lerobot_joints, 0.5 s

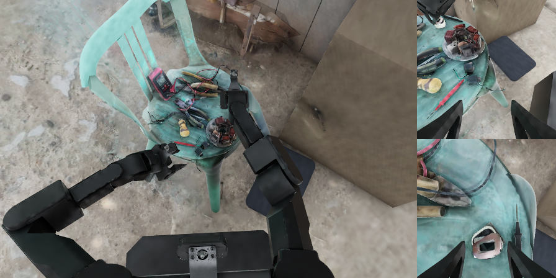R joints -53 5 43 -42 -36 -25 60, 658 -141 36, 44 -3 -90, -4 -100 2, 45. L joints 48 -46 -71 107 58 -10 -33, 402 64 130, 31 -73 -61, -92 -38 -1, 52. Camera 63 -8 1180, 36 -2 -93, -5 -100 1
{"right_j1.pos": -53.1, "right_j2.pos": 5.0, "right_j3.pos": 43.0, "right_j4.pos": -42.5, "right_j5.pos": -36.4, "right_j6.pos": -24.8, "right_j7.pos": 59.6, "right_grip.pos": 45, "left_j1.pos": 47.7, "left_j2.pos": -46.1, "left_j3.pos": -71.4, "left_j4.pos": 106.6, "left_j5.pos": 58.0, "left_j6.pos": -10.2, "left_j7.pos": -32.7, "left_grip.pos": 52}

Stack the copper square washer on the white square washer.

{"right_j1.pos": -53.4, "right_j2.pos": 6.2, "right_j3.pos": 43.3, "right_j4.pos": -47.2, "right_j5.pos": -35.7, "right_j6.pos": -26.7, "right_j7.pos": 63.6, "right_grip.pos": 46, "left_j1.pos": 47.7, "left_j2.pos": -46.1, "left_j3.pos": -71.4, "left_j4.pos": 106.6, "left_j5.pos": 58.0, "left_j6.pos": -10.2, "left_j7.pos": -32.7, "left_grip.pos": 52}
